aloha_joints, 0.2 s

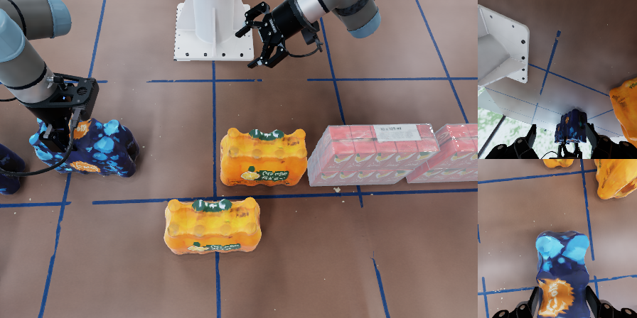R joints 47 -72 109 -91 121 -29, 474 -329 149, 0 1 -100, 99 -12 0, 80. L joints -20 -103 -112 -150 -104 157, 275 71 200, 7 -74 -67, 93 29 -23, 88. Camera 852 -4 791, -42 7 -90, 6 100 5
[-0.347, -1.795, -1.949, -2.618, -1.819, 2.742, 1.00, 0.819, -1.261, 1.900, -1.591, 2.107, -0.512, 0.92]

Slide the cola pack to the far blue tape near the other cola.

[-0.347, -1.795, -1.949, -2.618, -1.819, 2.742, 1.00, 0.859, -1.267, 1.875, -1.582, 2.132, -0.614, 0.76]
